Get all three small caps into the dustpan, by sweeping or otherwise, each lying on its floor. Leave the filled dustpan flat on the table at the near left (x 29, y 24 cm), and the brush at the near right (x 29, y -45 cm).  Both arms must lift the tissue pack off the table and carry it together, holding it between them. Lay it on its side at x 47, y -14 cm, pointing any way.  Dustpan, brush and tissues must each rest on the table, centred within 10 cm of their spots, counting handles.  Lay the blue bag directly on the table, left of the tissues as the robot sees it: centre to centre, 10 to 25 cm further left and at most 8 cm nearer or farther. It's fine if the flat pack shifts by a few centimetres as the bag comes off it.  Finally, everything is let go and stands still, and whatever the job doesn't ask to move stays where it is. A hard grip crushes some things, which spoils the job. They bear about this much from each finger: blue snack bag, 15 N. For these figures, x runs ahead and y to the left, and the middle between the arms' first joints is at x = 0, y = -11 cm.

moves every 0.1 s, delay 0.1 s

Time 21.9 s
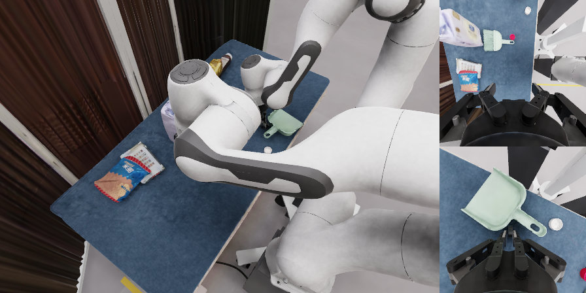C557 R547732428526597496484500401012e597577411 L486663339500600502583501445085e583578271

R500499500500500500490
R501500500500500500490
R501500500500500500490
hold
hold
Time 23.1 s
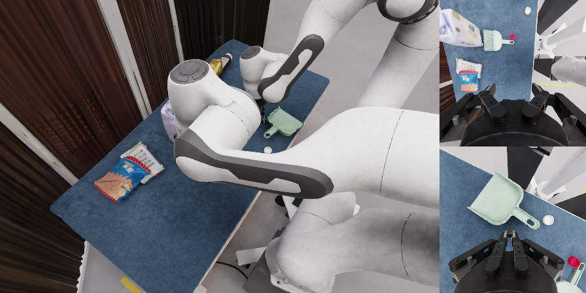C557 R544722428522597491483495402010e603574406 L486663339500600502583501445085e583578271

R525487498485502509490
R532504498484502510490
R532503501485502510490
R532499500485502510490
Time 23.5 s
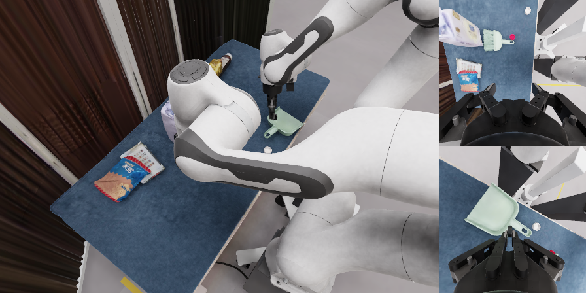C557 R555717428510595471482473406010e614571399 L486663339500600502583501445085e583578271

R533499499485502510490
R529503500486502510490
R526505500486502509490
R517509500490501506490
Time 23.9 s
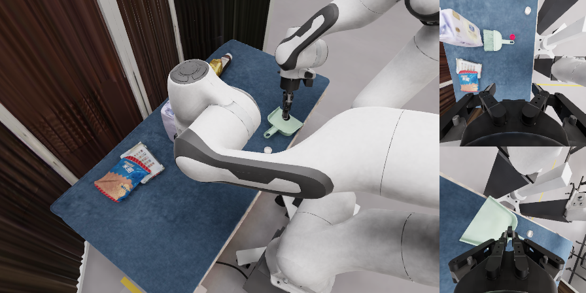C557 R568717428496587451484451414010e618570400 L486663339500600502583501445085e583578271

R512512502494501504490
R505515501
R502515500
R502515500
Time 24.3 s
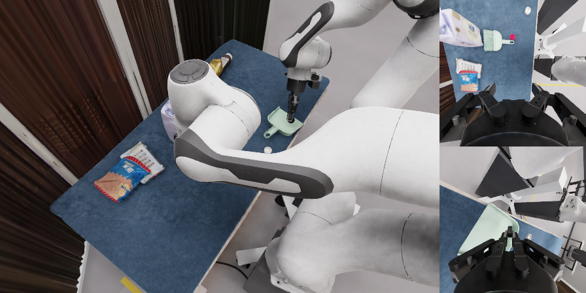C557 R572722428491583445486444418010e615571406 L486663339500600502583501445085e583578271

R500509500
R499506501
R498506501
R499509500
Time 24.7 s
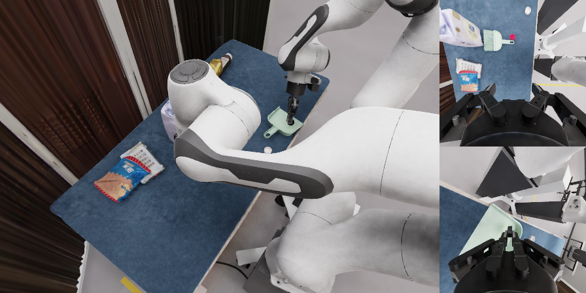C557 R573725428491583445486444418010e612572410 L486663339500600502583501445085e583578271

R499510500
R498508501
R498507501
R499505500
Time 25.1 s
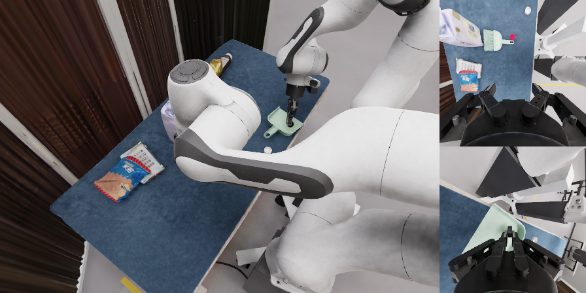C557 R573729428491583445486444418010e610573413 L486663339500600502583501445085e583578271

R499502500
hold
hold
R499500500500500500514
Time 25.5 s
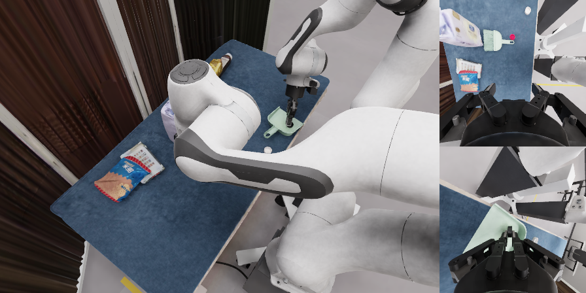C557 R573729428491583445486444418010e609574414 L486663339500600502583501445085e583578271

R499500500500500500512
R499500500500500500512
hold
hold
